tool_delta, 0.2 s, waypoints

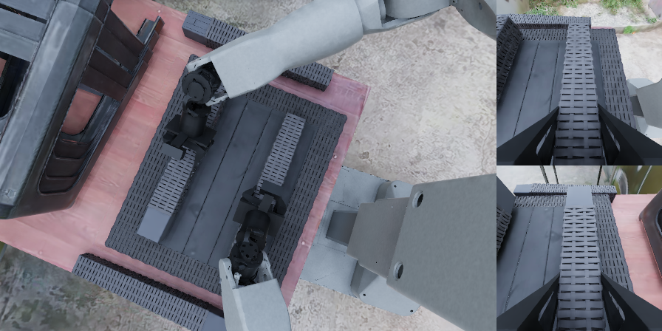R -158 833 113, -29 70 -65, -92 -1 40, 57. L 39 827 28, 25 72 65, 93 1 -37, 56. Camera 967, -1 99 11, 100 1 0

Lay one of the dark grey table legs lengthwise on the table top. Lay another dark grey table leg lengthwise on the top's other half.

R500495511499501502483 L502504509499502501483
